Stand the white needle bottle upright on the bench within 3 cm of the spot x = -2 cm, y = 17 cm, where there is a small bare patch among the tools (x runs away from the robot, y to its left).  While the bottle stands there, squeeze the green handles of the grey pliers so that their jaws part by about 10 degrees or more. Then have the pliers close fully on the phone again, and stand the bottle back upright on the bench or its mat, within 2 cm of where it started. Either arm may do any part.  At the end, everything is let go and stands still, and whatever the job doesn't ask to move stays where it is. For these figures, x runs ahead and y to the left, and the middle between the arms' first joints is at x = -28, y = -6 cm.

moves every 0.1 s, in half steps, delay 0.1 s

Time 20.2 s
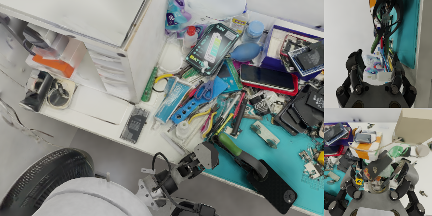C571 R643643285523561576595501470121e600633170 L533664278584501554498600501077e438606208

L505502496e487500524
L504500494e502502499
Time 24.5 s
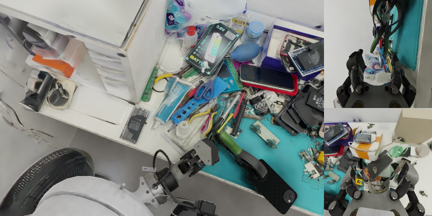C571 R643643285523561576595501470121e600633170 L532665280583502555501600494071e430604224

L470494492464492486500
L472492493466492485500
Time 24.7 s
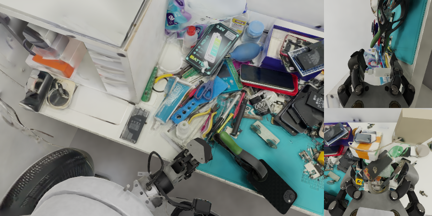C571 R643643285523561576595501470121e600633170 L529664279581505558507598482067e427601225

L472492493468492484500
L473494495466492485500
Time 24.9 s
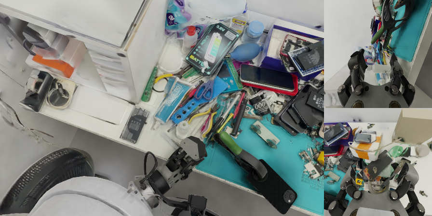C571 R643643285523561576595501470121e600633170 L526664280580508560513595470067e425599227

L472496498467492487500e481470498
L474494497467492487500e484472490
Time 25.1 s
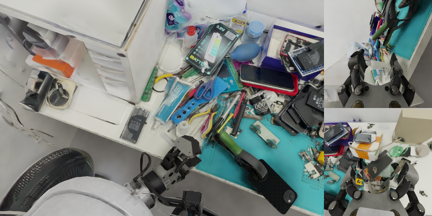C571 R643643285523561576595501470121e600633170 L523663280578511561519589459067e423596229

L471496500467490487500
L475496503467490487489
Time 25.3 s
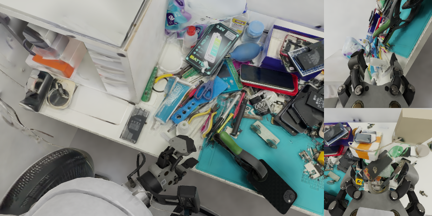C571 R643643285523561576595501470121e600633170 L520663280576515563525583450067e421593228

L477498502467490487489
L479498503466490485493e488474494
